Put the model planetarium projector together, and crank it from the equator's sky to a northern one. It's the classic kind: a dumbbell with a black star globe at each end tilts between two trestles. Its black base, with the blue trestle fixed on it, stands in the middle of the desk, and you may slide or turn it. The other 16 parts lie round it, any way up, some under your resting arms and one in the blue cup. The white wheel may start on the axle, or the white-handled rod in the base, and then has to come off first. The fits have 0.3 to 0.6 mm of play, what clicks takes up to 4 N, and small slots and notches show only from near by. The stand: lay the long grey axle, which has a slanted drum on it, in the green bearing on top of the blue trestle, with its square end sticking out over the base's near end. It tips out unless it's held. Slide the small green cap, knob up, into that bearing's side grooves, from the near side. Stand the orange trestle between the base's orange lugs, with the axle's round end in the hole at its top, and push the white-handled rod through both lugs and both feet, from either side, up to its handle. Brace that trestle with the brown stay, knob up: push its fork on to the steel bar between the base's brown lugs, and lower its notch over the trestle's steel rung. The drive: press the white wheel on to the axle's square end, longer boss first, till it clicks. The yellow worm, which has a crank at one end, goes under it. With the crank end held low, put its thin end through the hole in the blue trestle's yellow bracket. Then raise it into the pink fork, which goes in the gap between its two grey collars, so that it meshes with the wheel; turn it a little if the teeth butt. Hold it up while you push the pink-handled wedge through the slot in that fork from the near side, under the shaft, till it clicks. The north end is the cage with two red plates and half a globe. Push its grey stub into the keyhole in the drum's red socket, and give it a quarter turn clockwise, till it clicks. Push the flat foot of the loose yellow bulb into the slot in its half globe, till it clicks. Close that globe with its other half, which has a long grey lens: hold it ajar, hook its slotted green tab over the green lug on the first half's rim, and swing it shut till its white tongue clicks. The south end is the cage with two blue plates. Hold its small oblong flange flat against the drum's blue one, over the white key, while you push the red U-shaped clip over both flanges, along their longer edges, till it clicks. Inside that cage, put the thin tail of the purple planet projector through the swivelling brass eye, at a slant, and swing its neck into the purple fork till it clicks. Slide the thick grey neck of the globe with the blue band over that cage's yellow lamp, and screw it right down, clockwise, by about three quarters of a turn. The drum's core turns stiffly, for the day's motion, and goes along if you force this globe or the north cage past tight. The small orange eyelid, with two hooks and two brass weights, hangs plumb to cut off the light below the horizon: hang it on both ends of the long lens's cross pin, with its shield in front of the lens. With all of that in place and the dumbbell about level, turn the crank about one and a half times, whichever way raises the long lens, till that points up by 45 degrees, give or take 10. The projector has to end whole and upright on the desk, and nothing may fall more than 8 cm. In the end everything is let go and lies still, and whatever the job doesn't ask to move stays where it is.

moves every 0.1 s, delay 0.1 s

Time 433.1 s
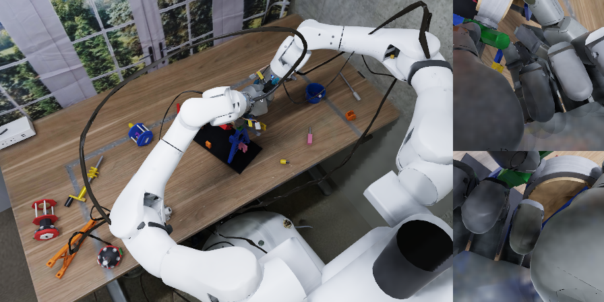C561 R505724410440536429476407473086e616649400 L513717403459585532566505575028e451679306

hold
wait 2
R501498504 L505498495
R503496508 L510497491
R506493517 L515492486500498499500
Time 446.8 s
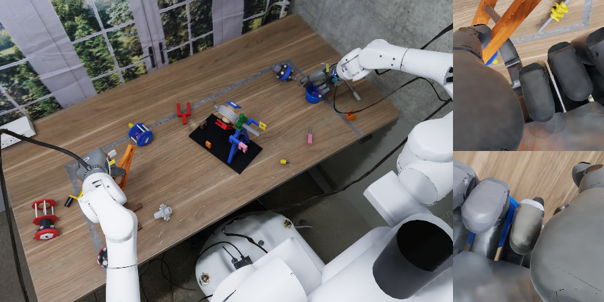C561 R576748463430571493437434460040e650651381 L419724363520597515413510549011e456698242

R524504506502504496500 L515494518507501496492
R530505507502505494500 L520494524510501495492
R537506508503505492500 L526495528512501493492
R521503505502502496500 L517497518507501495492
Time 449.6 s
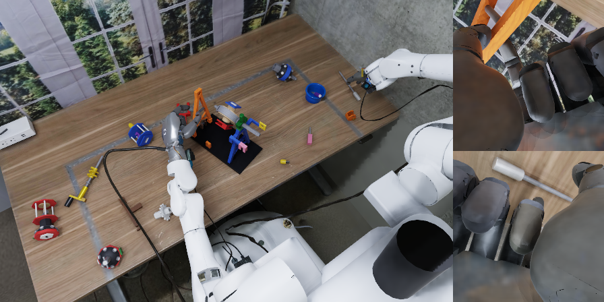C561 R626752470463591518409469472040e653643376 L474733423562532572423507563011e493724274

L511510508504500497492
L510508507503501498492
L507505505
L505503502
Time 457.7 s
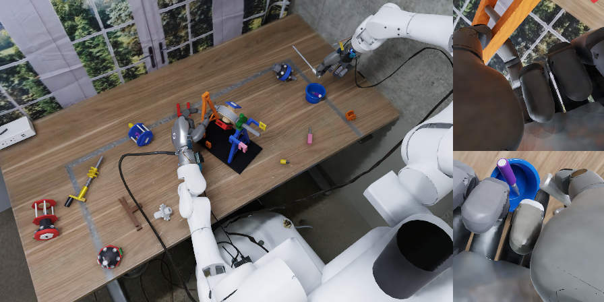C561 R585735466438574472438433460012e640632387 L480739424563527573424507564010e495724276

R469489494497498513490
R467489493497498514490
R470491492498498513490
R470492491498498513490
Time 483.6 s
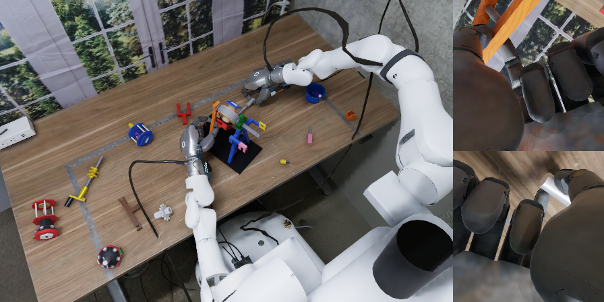C561 R525768460498600503569504427012e599652401 L488742417564526572425499567010e497725271

R497498498
R499498500
R499499500
R499499500
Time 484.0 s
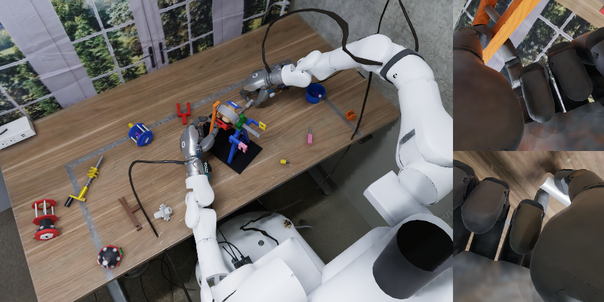C561 R525768459498600503569504428012e599651401 L488742417564526572425499567010e497725271

R499499499
R498499499
R498499498
R496498496
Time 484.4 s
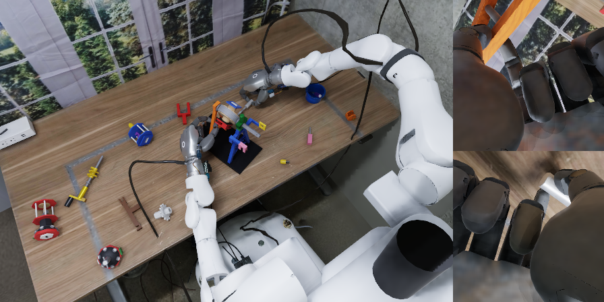C561 R524768459498600504569504427012e599651401 L488742417564526572425499567010e497725271

R495498494
R493499493
R493499492
R494498494
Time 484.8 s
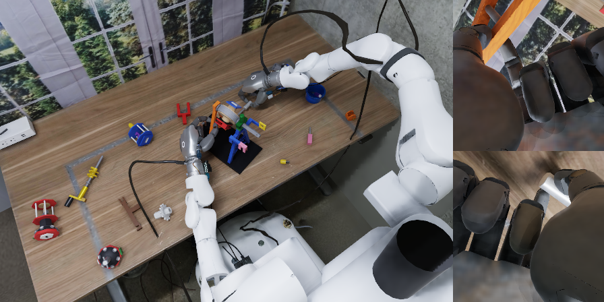C561 R523768457498600503569504427011e599650401 L488742417564526572425499566010e497725271

R494498495
R495498495
R495498495
R494498494
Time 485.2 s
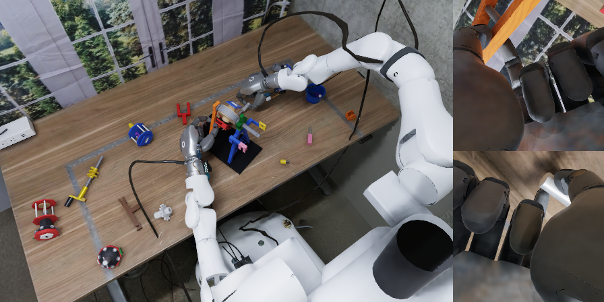C561 R521768454498600503569504427011e598649401 L488742417564526572425499567010e497725271

R494498494
R494498494
R494498495
R494498495
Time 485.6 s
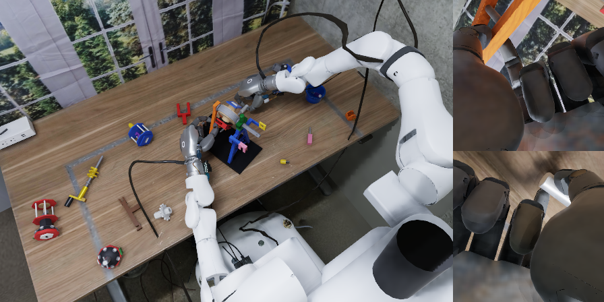C561 R519768452498600503569504427011e597649401 L488742417564526572425499567010e497725271

R494498495
R494498494
R493497494
R495497495
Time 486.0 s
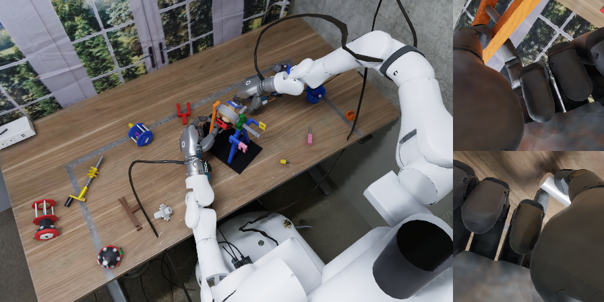C561 R517768451498600504569504427012e597648401 L488742417564526572425499567010e497725271

R497497498
R498498500
R498498500
R499498500
R499498501
R499498501
R499498501
R499498501
R499498501
R499498501
R499498501
R499498501
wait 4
R498499498
R496500496
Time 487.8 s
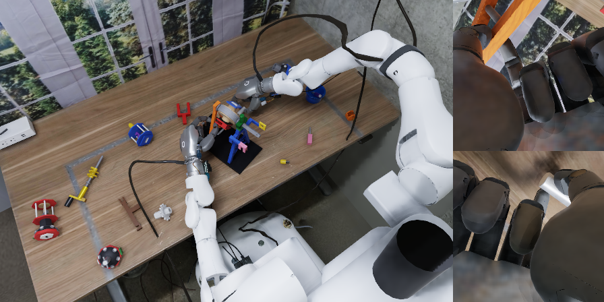C561 R516768449498600503569504427011e597647401 L488742417564526572425499567010e497725271

R495500494
R494500493
R494500493
R494500493
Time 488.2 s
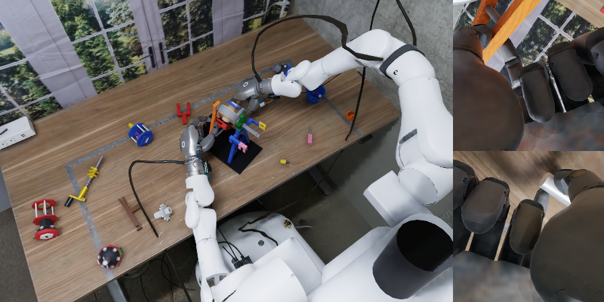C561 R515768448498600503568504427011e596647401 L488742417564526572425499567010e497725271

R494501493
R494501493
R494501493
R494500492
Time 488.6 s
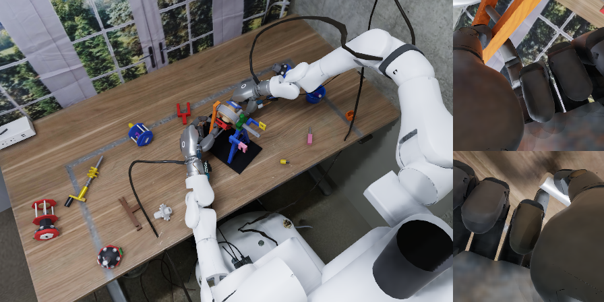C561 R513768446498600503568504427011e595646401 L488742417564526572425499567010e497725271

R494500492
R494501493
R496501495
R497501496
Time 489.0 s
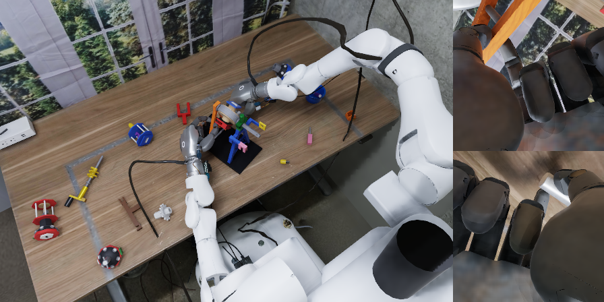C561 R511768444497600503568504427011e595646401 L488742417564526572425499567010e497725271

R497501496
R497501496
R500500500
hold
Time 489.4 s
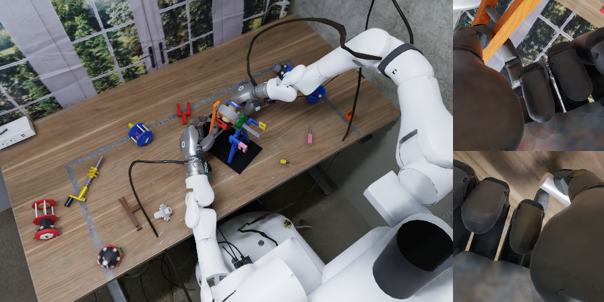C561 R511767443498600503568504427011e594646401 L488742417564526572425499567010e497725271

hold
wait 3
R502501501500501500491
R502502502499501501491
R503502502
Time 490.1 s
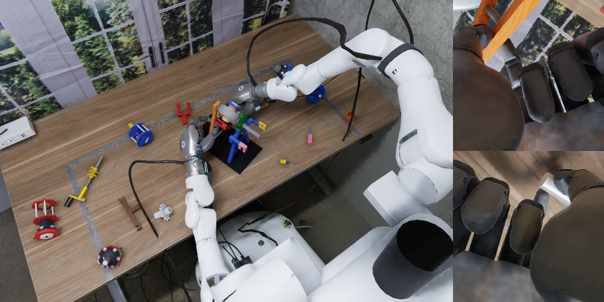C561 R511767443497600503568504427011e595646401 L488742417564526572425499567010e497725271

R503502502
R502501502
R502501502
R502501502
R502501502
R502501502
R502501502
R502501502
R502501501
R502501501
R502501501
R502501501
R502501501
R502501501
R502501500
R501501499
R500500498
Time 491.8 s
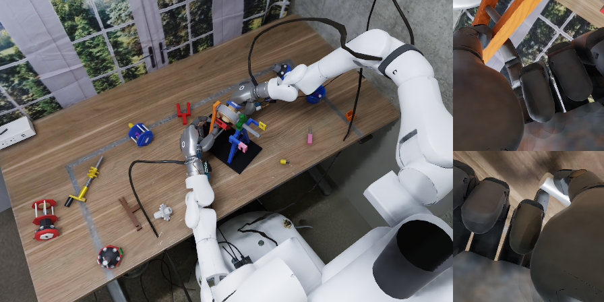C561 R511768444496600502568504427011e595646401 L488742417564526572425499567010e497725271

R500500498
R499501497
R499501497
R498501496
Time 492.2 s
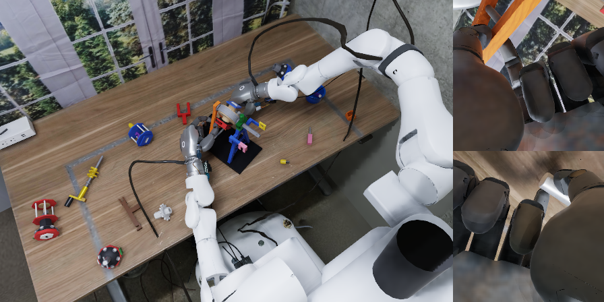C561 R511768444496600503568504426011e595646401 L488742417564526572425499567010e497725271

R500500500
hold
hold
hold
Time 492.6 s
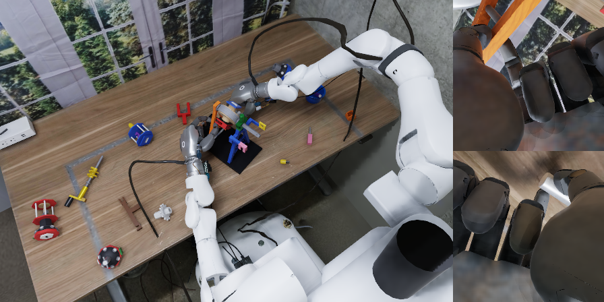C561 R511768444496600502567504426011e595646401 L488742417564526572425499567010e497725271

hold
hold
R500500498
R500500498
R500500498
R500500498
R500500498
R500500498
R500500498
hold
hold
hold
hold
hold
R499501499
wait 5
R499501499
R498501499
R498501498
R500500500
hold
hold
hold
R501500501
R502500503
R503501504499500501491
R503501504
R503501504
